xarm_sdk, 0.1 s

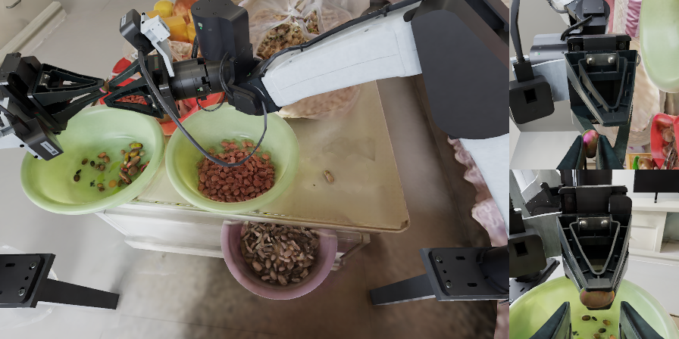R 239 186 172, -24 97 -3, 97 24 -3, 32. L 235 208 185, 24 -97 0, -1 0 -100, 10. Camera -68 -20 437, 53 -2 -85, -2 -100 1
right.set_servo_cartesian([238.5, 185.8, 171.9, -137.2, -87.4, 60.8])
right.set_gripper_position(274)
left.set_servo_cartesian([235.2, 208.2, 185.0, -90.2, -0.4, -166.3])
left.set_gripper_position(86)

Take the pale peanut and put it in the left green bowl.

right.set_servo_cartesian([244.0, 151.1, 178.0, -155.0, -86.5, 79.1])
right.set_gripper_position(393)
left.set_servo_cartesian([241.7, 207.1, 173.3, -92.9, -3.9, -164.7])
left.set_gripper_position(69)
